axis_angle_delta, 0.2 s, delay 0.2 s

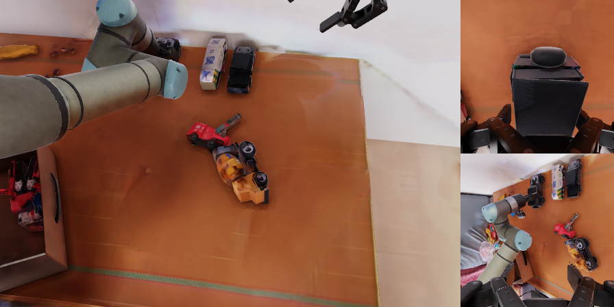R 527 -98 424, 3 71 -71, -10 -70 -71, 75. L 783 264 50, 39 -3 -92, 11 99 1, 86. Camera -7 -16 856, 52 7 -85, 4 -100 -5

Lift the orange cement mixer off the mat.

right position: 0.0 0.0 0.0; rotation: -0.41 0.90 0.14 0.1; gripper: 7.5
left position: -1.9 0.2 6.9; rotation: -0.10 -0.99 0.10 0.1; gripper: 8.5
